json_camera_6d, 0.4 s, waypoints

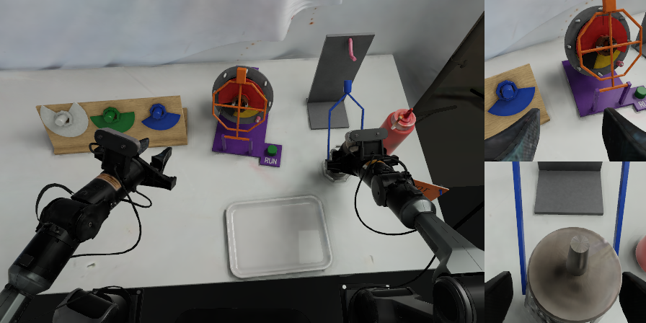R 272 -22 826, -5 -32 95, 100 -7 3, 78. L -176 -25 665, 35 -51 79, 92 36 -17, 45. Camera 871, -1 -42 -91
{"right": {"position": [0.272, -0.022, 0.826], "rotation": [-0.056, -0.944, -0.324, 0.997, -0.068, 0.026], "gripper": 0.078}, "left": {"position": [-0.176, -0.025, 0.665], "rotation": [0.200, -0.782, -0.590, 0.915, 0.365, -0.173], "gripper": 0.045}}

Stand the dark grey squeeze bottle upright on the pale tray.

{"right": {"position": [0.275, -0.029, 0.832], "rotation": [-0.046, -0.944, -0.327, 0.998, -0.055, 0.019], "gripper": 0.040}, "left": {"position": [-0.176, -0.025, 0.665], "rotation": [0.201, -0.782, -0.589, 0.915, 0.365, -0.172], "gripper": 0.046}}
